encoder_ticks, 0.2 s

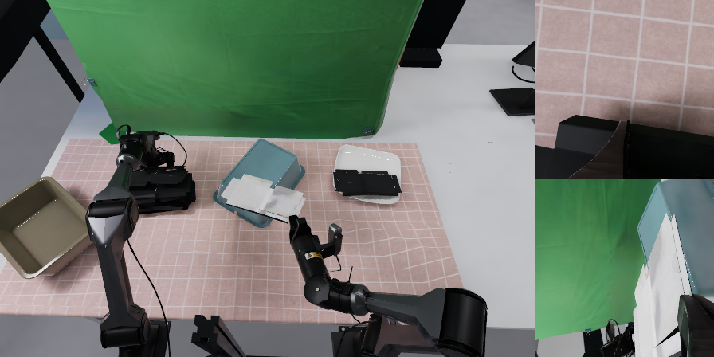R joints 65 72 -27 76 -51 39, 270 -103 201, 93 24 -29, -28 -9 -96, 0. L joints 6 133 -115 -2 56 2, 543 361 60, 33 3 -94, 11 -99 1, 79. Camera -101 -39 941, 56 1 -83, 2 -100 0
2789,2863,1742,2913,1468,2496,0,2116,3565,739,2029,2689,2066,79

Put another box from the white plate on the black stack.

2789,2863,1742,2913,1468,2496,0,2119,3554,745,2019,2696,2065,80
